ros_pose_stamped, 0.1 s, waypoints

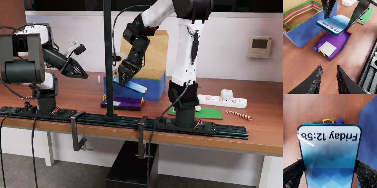R 189 7 109, 1 41 -91, 100 -2 1, 76. L 112 149 143, 47 -68 -57, -82 -58 2, 21. Camera -749 -257 367, 93 19 -31, 20 -98 1
right_pose: {position: {x: 0.1885, y: 0.0070, z: 0.1086}, orientation: {x: -0.696, y: -0.687, z: -0.154, w: 0.145}}
right_gripper: {position: 0.0757}
left_pose: {position: {x: 0.1118, y: 0.1486, z: 0.1431}, orientation: {x: 0.789, y: -0.402, z: 0.409, w: 0.221}}
left_gripper: {position: 0.0211}

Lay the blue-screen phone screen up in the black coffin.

right_pose: {position: {x: 0.1860, y: 0.0264, z: 0.0968}, orientation: {x: -0.696, y: -0.687, z: -0.151, w: 0.144}}
right_gripper: {position: 0.0342}
left_pose: {position: {x: 0.1132, y: 0.1451, z: 0.1568}, orientation: {x: 0.774, y: -0.406, z: 0.429, w: 0.226}}
left_gripper: {position: 0.0219}
